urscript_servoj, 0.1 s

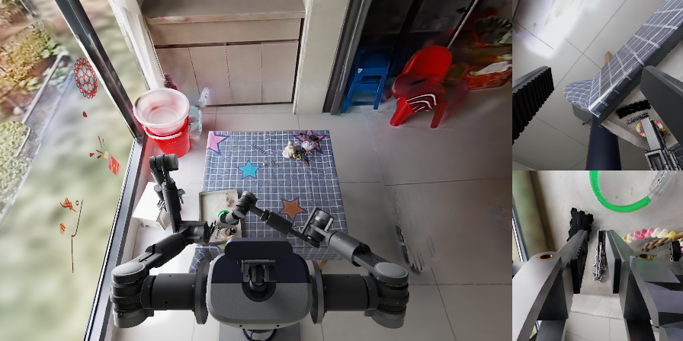R joints -47 112 32 -65 27 79 68, 391 207 42, 18 38 -91, -4 -92 -40, 17. L joints -129 -106 88 -103 22 145 -32, 446 413 159, -9 -1 -100, 66 -75 -5, 74. Camera -157 -2 1401, 55 1 -84, 0 -100 -1
servoj([-0.8232, 1.9534, 0.5568, -1.1299, 0.4729, 1.3858, 1.1941]) # right
rq_move(196) # right
servoj([-2.2473, -1.8449, 1.5293, -1.7901, 0.3779, 2.5267, -0.5596]) # left
rq_move(3) # left

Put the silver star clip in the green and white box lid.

servoj([-0.8042, 1.9526, 0.5695, -1.1587, 0.4839, 1.4249, 1.2024]) # right
rq_move(176) # right
rq_move(5) # left
